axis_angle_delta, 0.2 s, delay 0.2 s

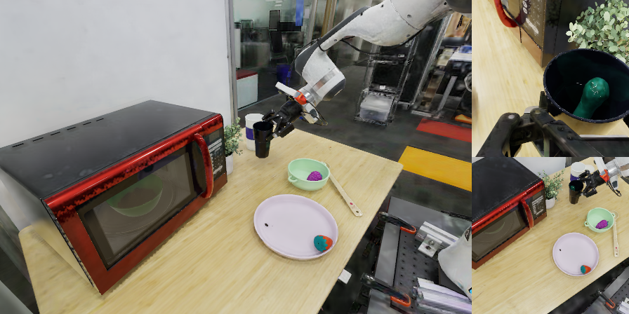R 643 -106 169, 45 70 -55, 86 -51 5, 72. Camera 273 581 554, 50 -69 -53, -81 -58 0

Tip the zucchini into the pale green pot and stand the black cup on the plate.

position: -8.1 -3.5 5.5; rotation: -0.82 0.54 0.19 19.9; gripper: 3.2
